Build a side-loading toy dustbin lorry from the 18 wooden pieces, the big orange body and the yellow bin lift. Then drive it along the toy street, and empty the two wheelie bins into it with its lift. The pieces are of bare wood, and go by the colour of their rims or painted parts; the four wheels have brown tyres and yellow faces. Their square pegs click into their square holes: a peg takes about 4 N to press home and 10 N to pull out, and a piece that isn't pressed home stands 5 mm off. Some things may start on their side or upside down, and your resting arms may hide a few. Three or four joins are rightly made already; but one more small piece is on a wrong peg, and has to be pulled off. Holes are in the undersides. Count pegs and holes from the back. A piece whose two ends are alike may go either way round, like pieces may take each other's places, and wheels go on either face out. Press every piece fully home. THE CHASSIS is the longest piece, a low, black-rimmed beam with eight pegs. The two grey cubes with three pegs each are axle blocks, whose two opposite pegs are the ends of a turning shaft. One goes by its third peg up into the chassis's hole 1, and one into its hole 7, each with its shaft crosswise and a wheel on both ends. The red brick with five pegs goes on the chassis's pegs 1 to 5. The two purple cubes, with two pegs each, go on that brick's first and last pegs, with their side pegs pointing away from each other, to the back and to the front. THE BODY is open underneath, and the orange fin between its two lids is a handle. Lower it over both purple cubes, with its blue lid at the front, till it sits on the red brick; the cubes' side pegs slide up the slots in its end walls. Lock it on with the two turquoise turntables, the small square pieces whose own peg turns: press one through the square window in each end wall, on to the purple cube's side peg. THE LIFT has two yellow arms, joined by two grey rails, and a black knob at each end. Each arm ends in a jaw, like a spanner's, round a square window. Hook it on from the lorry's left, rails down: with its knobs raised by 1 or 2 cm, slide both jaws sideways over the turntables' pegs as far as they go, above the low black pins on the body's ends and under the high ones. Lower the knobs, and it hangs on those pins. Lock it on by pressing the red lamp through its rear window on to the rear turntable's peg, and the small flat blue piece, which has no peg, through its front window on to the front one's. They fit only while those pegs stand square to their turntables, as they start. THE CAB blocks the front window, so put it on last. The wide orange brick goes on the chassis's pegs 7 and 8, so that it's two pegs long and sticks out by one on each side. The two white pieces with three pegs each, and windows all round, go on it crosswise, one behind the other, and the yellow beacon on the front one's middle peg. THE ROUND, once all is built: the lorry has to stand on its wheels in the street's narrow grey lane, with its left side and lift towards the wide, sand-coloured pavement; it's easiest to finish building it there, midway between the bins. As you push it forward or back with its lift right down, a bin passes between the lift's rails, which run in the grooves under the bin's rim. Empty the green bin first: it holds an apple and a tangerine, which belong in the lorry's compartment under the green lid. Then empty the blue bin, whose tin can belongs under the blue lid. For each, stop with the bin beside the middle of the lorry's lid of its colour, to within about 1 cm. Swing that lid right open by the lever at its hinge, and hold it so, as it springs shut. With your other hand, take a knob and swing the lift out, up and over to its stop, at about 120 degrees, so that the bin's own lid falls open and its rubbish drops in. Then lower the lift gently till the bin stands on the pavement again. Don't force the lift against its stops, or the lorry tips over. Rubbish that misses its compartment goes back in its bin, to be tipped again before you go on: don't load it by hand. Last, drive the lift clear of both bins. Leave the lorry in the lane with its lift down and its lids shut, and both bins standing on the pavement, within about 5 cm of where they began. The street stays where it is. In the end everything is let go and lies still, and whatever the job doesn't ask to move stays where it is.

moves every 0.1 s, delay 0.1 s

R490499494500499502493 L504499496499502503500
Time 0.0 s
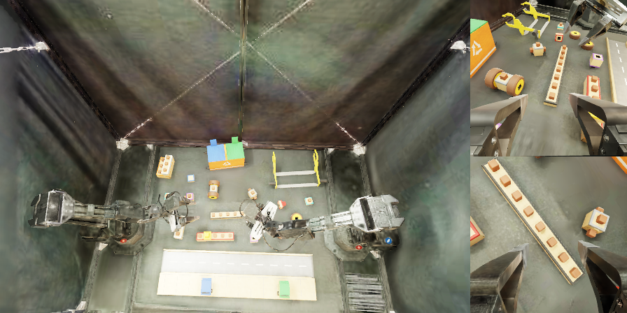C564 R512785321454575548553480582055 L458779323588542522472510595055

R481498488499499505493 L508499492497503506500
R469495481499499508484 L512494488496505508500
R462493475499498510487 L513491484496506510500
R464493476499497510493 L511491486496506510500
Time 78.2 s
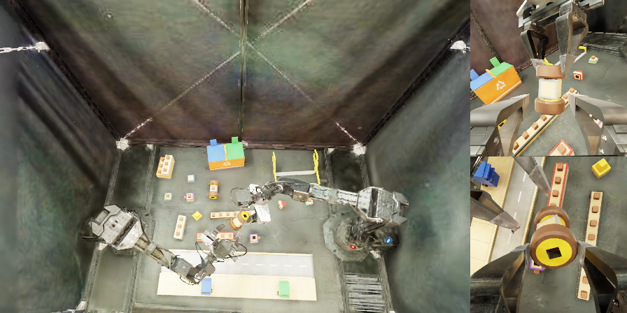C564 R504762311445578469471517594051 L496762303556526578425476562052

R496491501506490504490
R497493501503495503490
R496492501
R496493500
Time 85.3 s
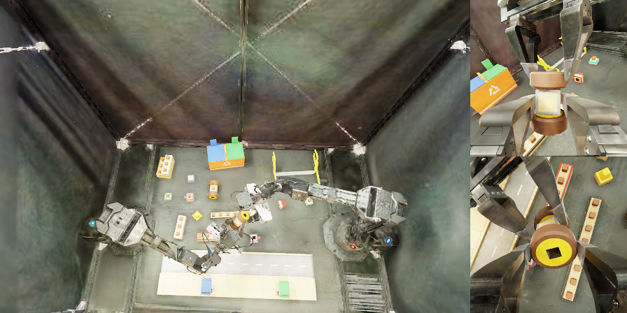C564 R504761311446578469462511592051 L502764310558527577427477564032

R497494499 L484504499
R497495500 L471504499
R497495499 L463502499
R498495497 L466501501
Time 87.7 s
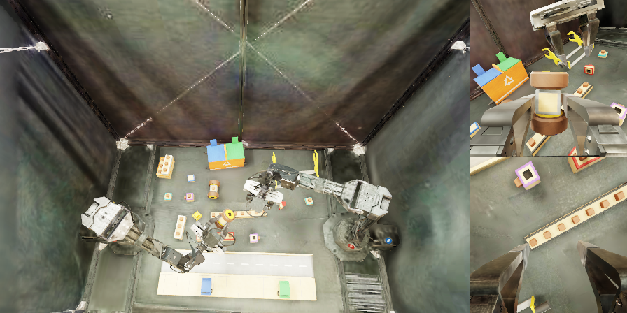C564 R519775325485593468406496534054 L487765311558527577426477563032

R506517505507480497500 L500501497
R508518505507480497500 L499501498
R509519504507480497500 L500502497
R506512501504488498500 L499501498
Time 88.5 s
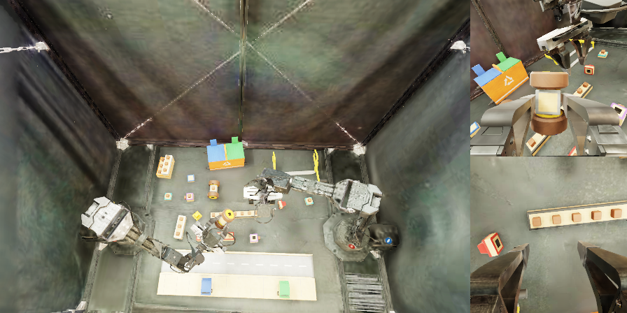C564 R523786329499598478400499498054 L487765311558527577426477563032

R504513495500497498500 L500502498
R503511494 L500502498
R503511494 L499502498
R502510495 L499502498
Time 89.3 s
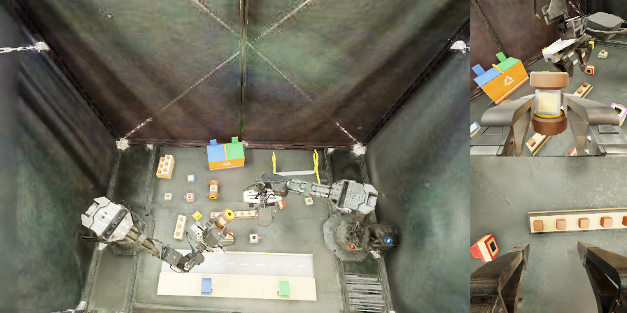C564 R524791328500598479400499495054 L487765311558527577426477563032

R503502495 L499502498
R502501495 L499502497
R503502495 L500502498
R503502494 L500502498
R503501494 L499502497
R502501496 L499502497
R501501496 L500501497
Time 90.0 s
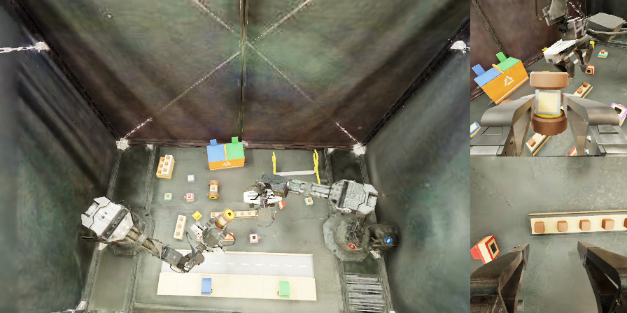C564 R524792328501598479400500495054 L487765311558527577426477563032

R502501496 L499502498
R501501497 L499501497
R501500497 L500501497
R501500497 L500502497
R501500497 L500501498
R501500497 L499502498
R501500497 L500501497
R501500497 L500502498
R501500496 L500501498
R502501497 L499502497
R502501496 L500502497
R501500497 L499502498
R501500497 L500502497
R502500496 L500501497
R501500497 L500502498
R501499497 L499502497
R502508494 L501502497503501503490
R502517493500500499500 L503502496505502506490
R502520492 L503502495509503511490
R502519492 L504502495511503514490
R502517493 L506503493512504516490
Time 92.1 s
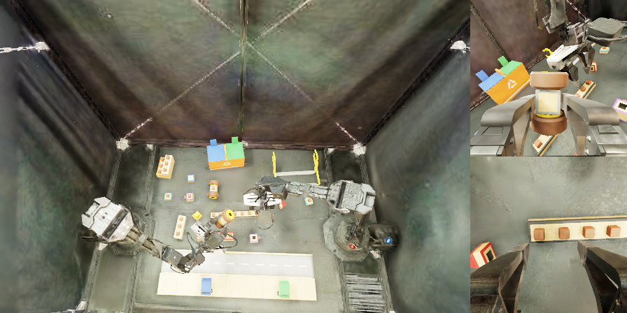C564 R524797326501598480400500495054 L487764311557527578432463563032

R502515493 L506504494512504516490
R502514494 L505504494512504516490
R502515495 L505503494512503516490
R501509496 L505503493512504516490
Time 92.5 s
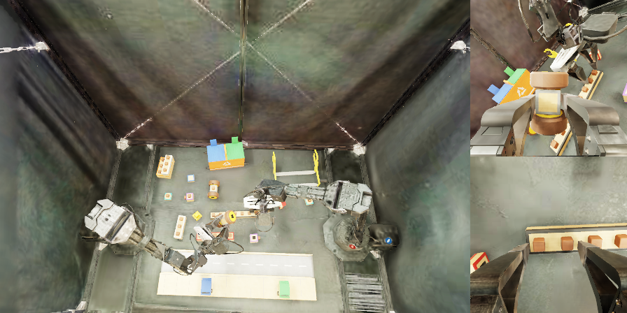C564 R524802325501598480400500495054 L488765310555526579445440558032

R502505496 L506503493512504516490
R503503496 L505503494512503516490
R502503496 L505503494513504516490
R502503496500499499460 L505503494513504516490
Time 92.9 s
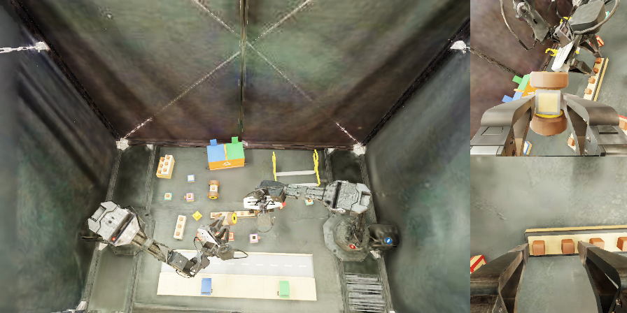C564 R524803325501598480400500495054 L489765310553525581462422549032

R502503497500499499460 L506504494513504516490
R503503496500500499460 L506502493512504515490
R501503496500500499460 L506503493512504515490
R502503497500500499460 L506502494512504515490
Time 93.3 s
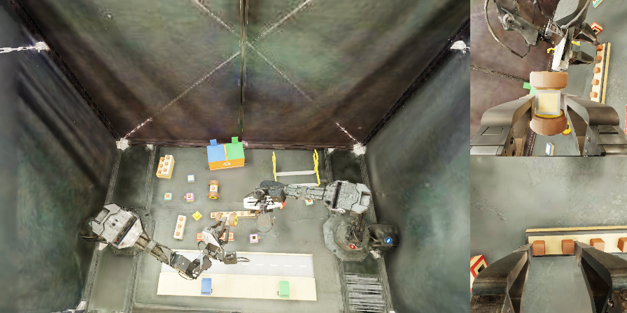C564 R524803325501598480400500495045 L490765309552523582481409537032

R502503496 L506502493513504516490
R502504496 L506502494513504516490
R501503497 L506502495513504515490
R500489499500500500490 L506501493512504514490
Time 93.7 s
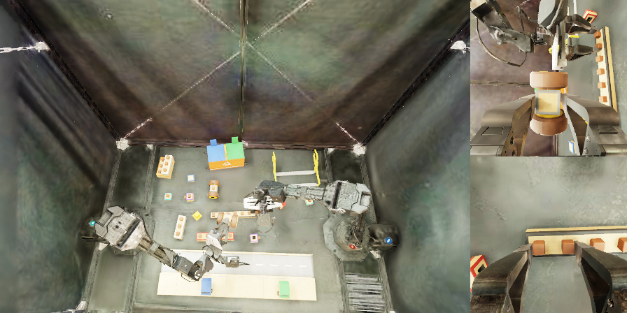C564 R524803325501598480400500495045 L491765309551521583503403523032

R499475501500501501490 L506502493512504515490
R495467500495503504490 L506502493512504515490
R491462501491505506490 L506501493512504515490
R491469501486508507490 L505502494512504515490
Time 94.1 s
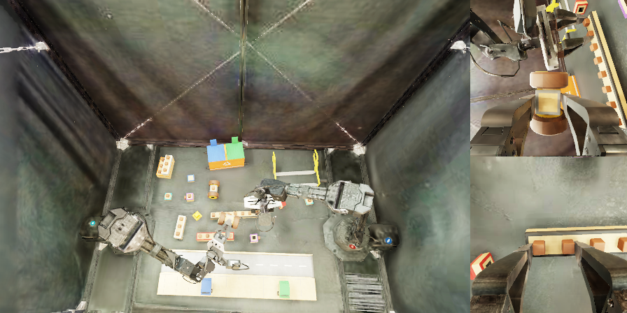C564 R524796324500597474400499497045 L492766308551519584524403507032

R489474501483509508490 L505502493513505515490
R488475500482510509490 L506503494513504515490
R488475500481510509490 L506502494513504516490
R488476499481509508490 L505502493512504515490
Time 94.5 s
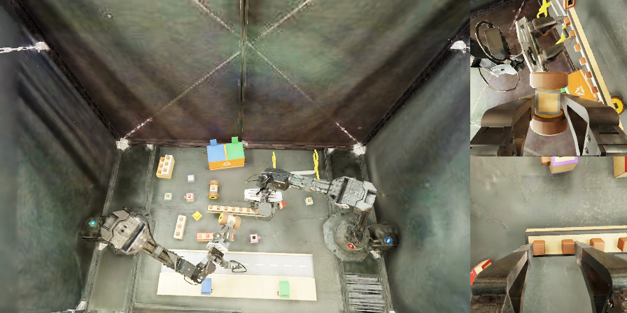C564 R522789324489589455401491508045 L493766308551516585543410491032

R488477500481510508490 L505503494512504515490
R489478499481510508490 L506502493512504515490
R490479499480510508490 L506502494512504515490
R490479499480509508490 L505501494512504515490
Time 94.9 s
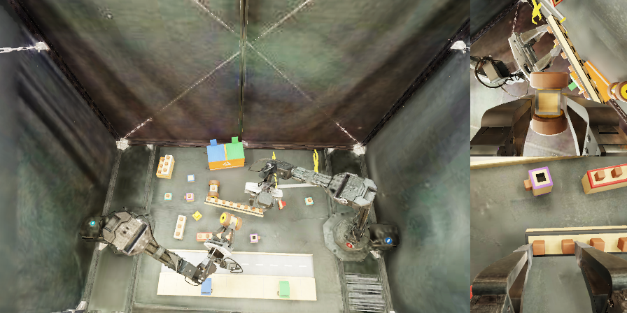C564 R519783323475575439403486522045 L494766307552514584560423476032

R491479499480509507490 L505502495513504516490
R491479498480509507490 L505503494513504516490
R491479499480510507490 L505504493512504516490
R492480499479510507490 L505503494512504515490
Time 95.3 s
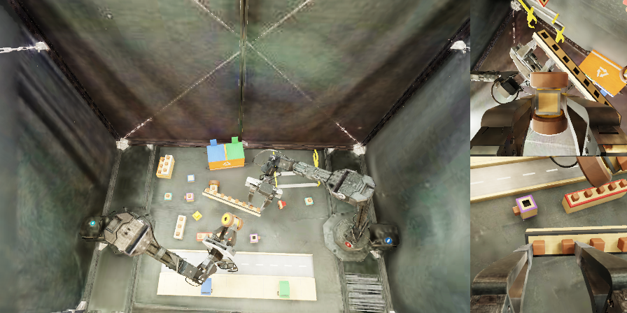C564 R515777323462557427408485535045 L495766307553511584572442462032

R492479499479509507490 L504503494513505516490
R493480499479509507490 L504504494513505516490
R493479499480509508490 L503505496513504517490
R493479499480509508490 L502507496513504517490
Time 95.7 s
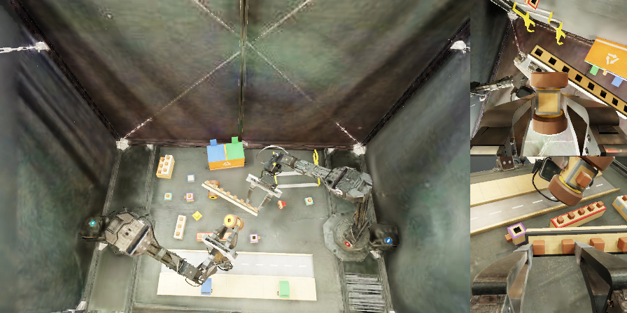C564 R513771323450535421414487549045 L496765306555509583579464451032

R492480501480510508490 L502508495513504518490
R493480501479510507490 L503507496513504517490
R493479501479510507490 L502508497513504517490
R492481498481508507490 L501507498510503513490
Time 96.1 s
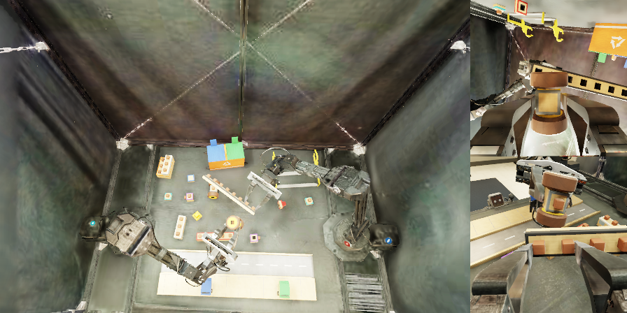C564 R510765322439512422421493561045 L497765306557508582582488444032

R492484495484506506490 L501507498507502510490
R494489494489504504490 L501506498505502507490
R494494491494502503490 L501505498503501504490
R495498491496500502490 L500505499
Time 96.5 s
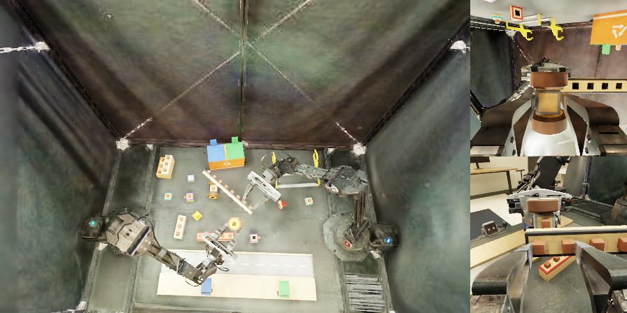C564 R507761321434499425425497566045 L497766306558508581582498442032

R495499491 L500505499
R495499490 L500504499
R495499491 L500505499
R495499490498501501490 L500506499
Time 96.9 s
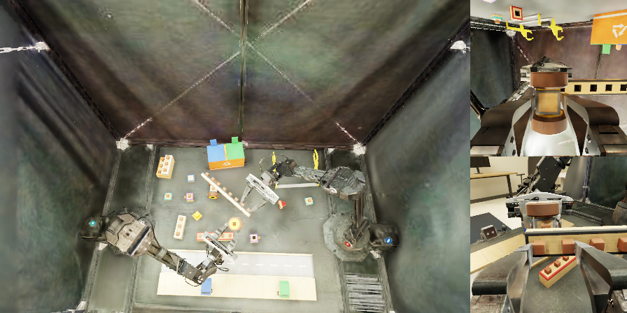C564 R505762319434497425425498566045 L497766306558508581582498442032

R497499493 L500504500
R499498495 L500505499
R500498498 L500505499
R501498498 L500505499
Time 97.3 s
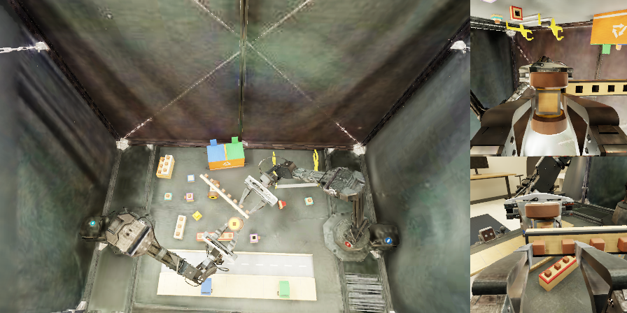C564 R504762318433497426426498567045 L497766306558508581582498442032

R501498498 L500504500
R500497499 L500504498
R500498499 L500504499
R500497500 L500505499
R500498499 L500505499
R500498498 L500506499
R500497499 L499506500
R500497498 L500505499
R501497498 L500505499
R500497498 L500505499
R500497499 L500506500
R501496498 L500505499
R500497498 L500505499
R501498498 L500505499
R501497498 L500506500
R501497498 L500505498
R501497498 L500505499
R500497499 L500504499
R500497498 L500505499
R500496499 L500506499
R501497498 L500505499
R501497498 L500504499
R497494500499496501490 L500506499
R494492502499494502490 L499505500
R491492499499494502490 L499505500
R491492494499495502490 L500506498
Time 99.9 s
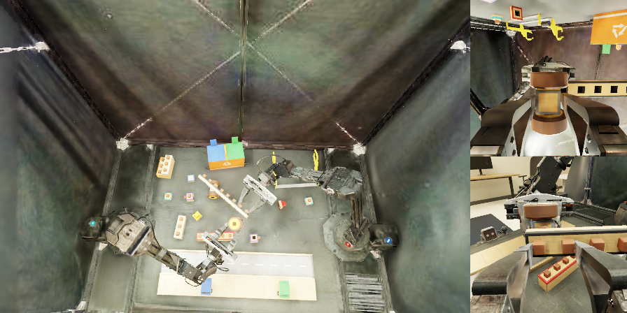C564 R503762318436496423423498564045 L497766306558508581582498442032

R493495492499497501490 L500505500
R496497492 L500505499
R497498491499498500490 L500504501
R496497490 L500503504501499501490
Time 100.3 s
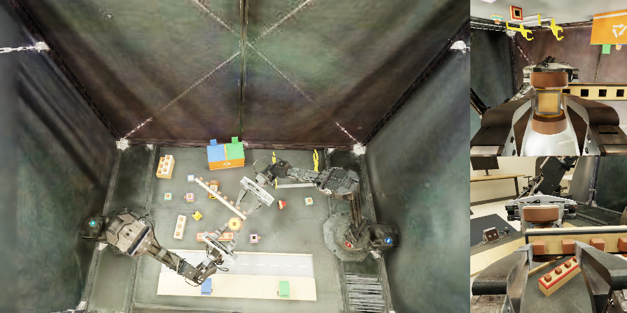C564 R501762316438496421421498562045 L497766306558508581582498442032

R494496494 L502502500501501501490
R493494499499500502490 L504501497
R490493502 L504502496501502501490
R489490504499501502490 L504503495
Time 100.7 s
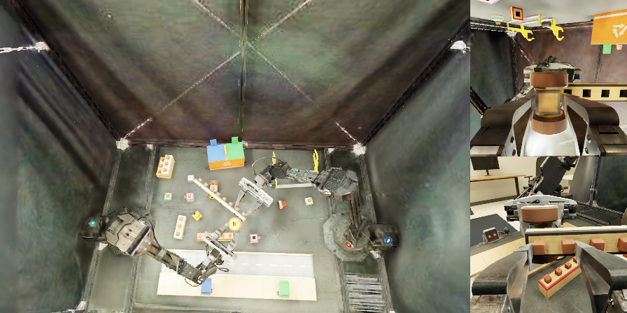C564 R500762316438496421421498562045 L497766305558508581581499442032

R492488500 L504503498
R492485499499501503490 L503505501500500501490
R495485494499500503490 L501507503
R499486490 L500507505500499501490
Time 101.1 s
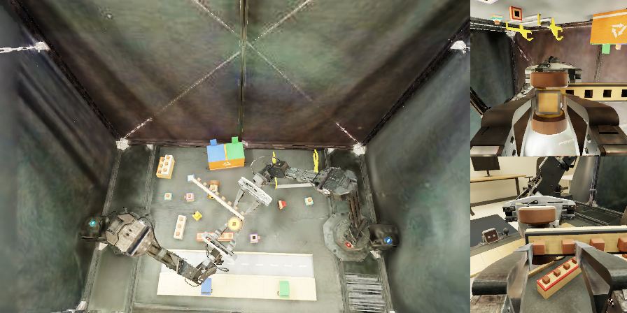C564 R499762316439495421421499561045 L497766306557508581582499442032

R499488492 L501506503
R498487493500499503490 L501506501501500501490
R497490494502496500490 L501503500
R496490493504492498490 L502500499501501500490
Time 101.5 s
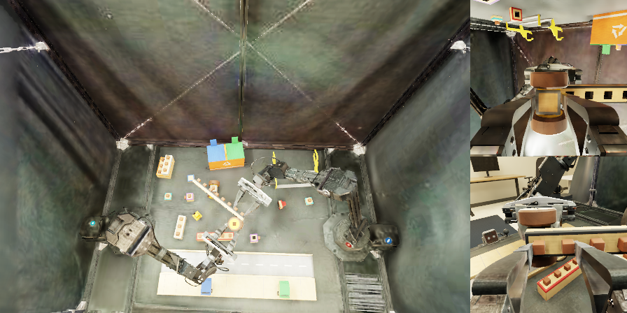C564 R499762315439496421421499561045 L497766306558508581582499442032

R495493488505490497490 L501499505501499499490
R494496484505489496490 L501498509501497499490
R493497481501488499490 L501498512501497499490
R494499478497487500490 L502498515501496499490
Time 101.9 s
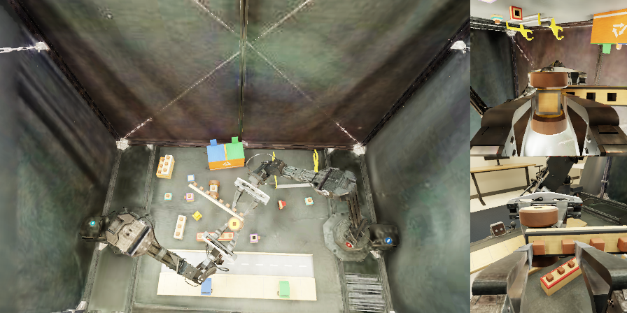C564 R498762314447503415415501553045 L497766306558508581582499442032

R495497480497490501490 L502498514500497499490
R495495477503493500490 L502497516501496499490
R495493474507494498490 L502496517501496498490
R495493475507494498490 L502495518501496498490
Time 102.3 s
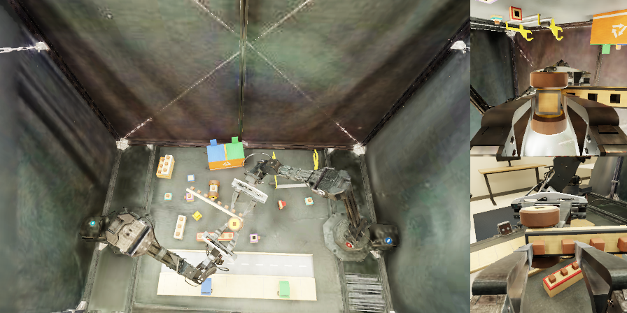C564 R497762314451504413413502549045 L497766306557508581582498442032

R499493476504500500490 L502496517501496499490
R502494477503506503490 L503495518501496498490
R502494478502505503490 L502495517501496498490
R499496478498498502490 L503495517501496499490
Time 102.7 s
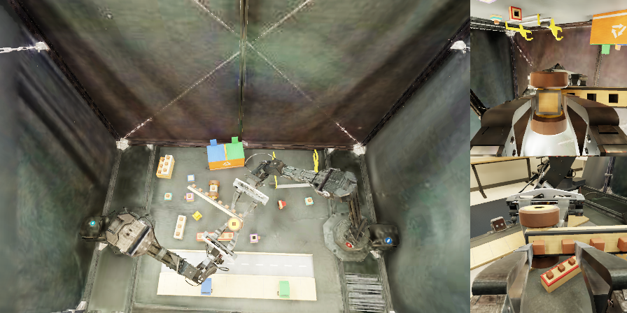C564 R498762313444508417417500556045 L497766306558508581582498442031

R496497479496491502490 L502495517501496498490
R496497479496491502490 L502496518501496499490
R497497479498492501490 L502495517501496499490
R497495479499494501490 L502496517501496499490
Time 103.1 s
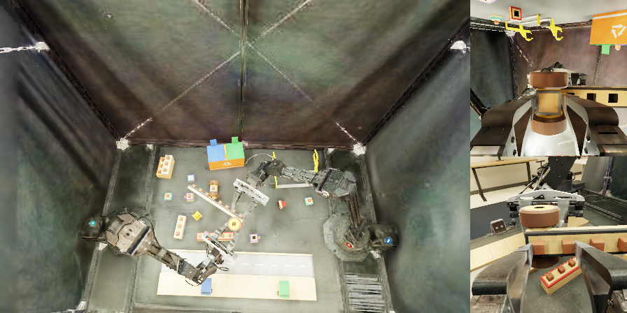C564 R498762314446505416416500554045 L497766306557508582582498443031

R497495479499495501490 L502496516501496498490
R497496479499495501490 L503496517501496499490
R498495478499494501490 L503495517502496499490
R497496478499494501490 L503495516501496498490
R497496478499495501490 L503496517501496498490
R497496478499495501490 L503495516501496498490
R498496477499494500490 L502496516501496499490
R498495478499495501490 L503495517501496499490
R498496479499495501490 L503496517501496498490
R498495478499494501490 L503496517501496498490
R498496477499494500490 L503496516501496499490
R499494490500497501490 L502501505501499500490
R500491504500500503490 L501505493501502501490
R502493504504499501490 L501505493501502501518
R504495504507497499490 L501504494501502501518
R509499504513494497490 L501505495501502501515
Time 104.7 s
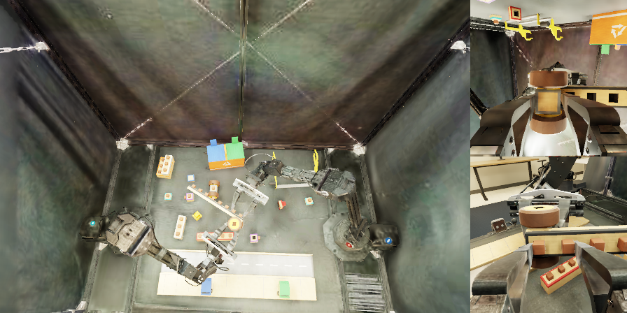C564 R498764313449509415414500552045 L497766306557508581582498442046

R510498505516493496490 L500505496
R512500504519492495490 L500504497
R514504503520491494490 L500504497
R515509502521490493490 L493499488
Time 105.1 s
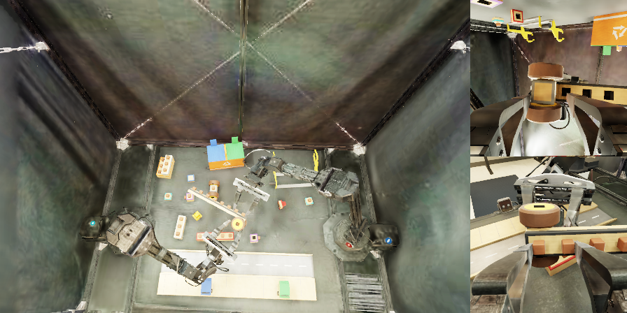C564 R501765315456527414411497545045 L498767305559509581581499441049

R516510503521490492490 L486496482
R515510502521490493490 L480494473
R512501502520491494490 L477495467
R511498503520491495490 L478499477495498502500
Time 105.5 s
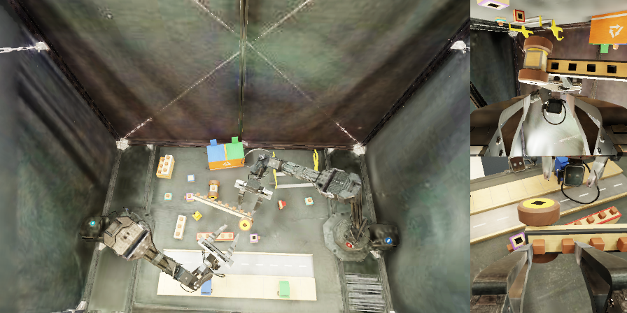C564 R507772317472552420405499533045 L492766298558508581581499441049

R511499503519491495490 L481503490490496504500
R511498504520491495490 L485505508485493506500
R511499503520492495490 L488507516482492506500
R510499504520492496490 L490508520481492507494
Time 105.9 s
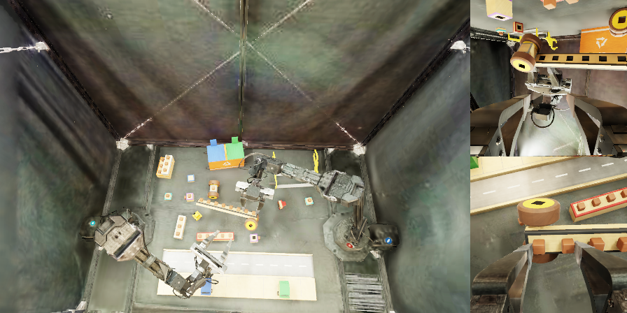C564 R513776319486571431402502522045 L486767296553523582584495447049

R510498505520492496490 L490510521482492507494
R511499505520491495490 L490509519481492507495
R510499504520491495490 L491509517481492507500
R511499503519492495490 L491509517480492507500
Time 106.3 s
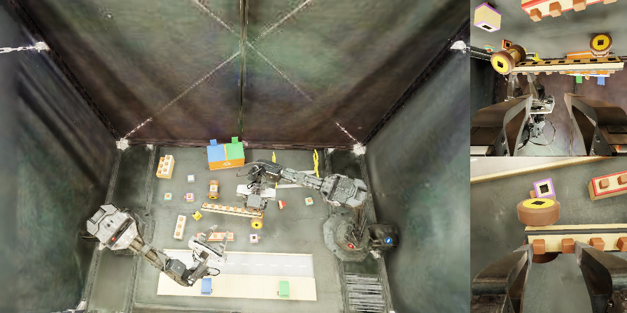C564 R517780321501586449401507511045 L483769303542546578590492457042

R512500504519492494490 L492508516480492506500
R512501504519492494490 L492507516480492506495
R513501504519492494490 L493507515480492506495
R511509503515493495490 L493507515480492506495
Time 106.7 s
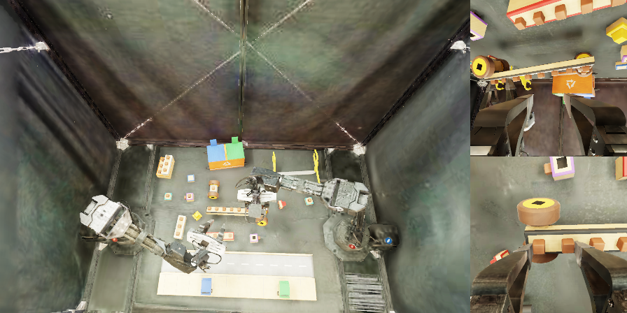C564 R522783323513595470401515504045 L479772309530566569594491467038

R508514502511495497490 L494507514480492505500
R505517500506497499490 L494507514479491505500
R502518498 L494506514479492505500
R502517498 L495505514480492505500
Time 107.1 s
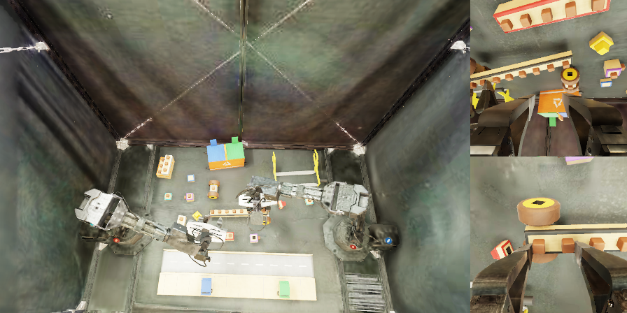C564 R523789324516597480401517500045 L475775315517583554597494478036

R502516498 L495506513480492505500
R501509498 L495507512480491505494
R502504498 L495508513479491505494
R503504498500500499514 L496509515481492505495
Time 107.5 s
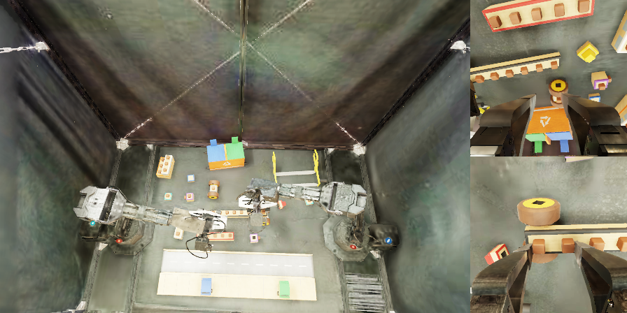C564 R523792324516597480401517501045 L472777320506594534599498489031

R501503498500500499510 L497509517484493504500
R503503498499500499508 L499514518489495503500
R502501499 L500518517493497502500
R502500498 L502514511496498501500
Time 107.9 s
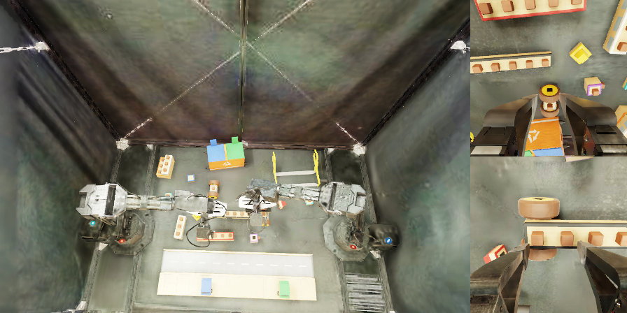C564 R523793323516597480401517501054 L470780327501598521600500495029

R501500499 L502511503
R502501498 L501509498
R499493502 L501508497
R498488503501500500500 L501508499
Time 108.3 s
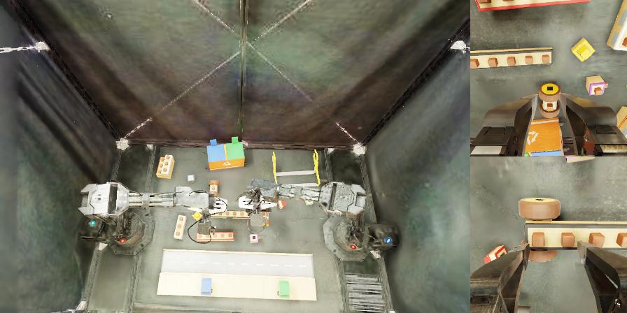C564 R524793323517596480402518500054 L471780329501598520600500496029

R496484504 L501507498
R494484505501501502500 L501508498
R496486504 L500507498
R496486505 L501507498
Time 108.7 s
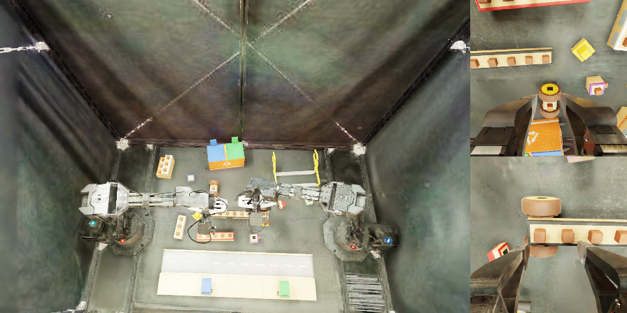C564 R523790324518596480402518500054 L471780329501598520600500496029

R496484505 L501508498
R496484505 L501507498
R495482505501502502500 L500508497
R496483504501501502500 L500507498
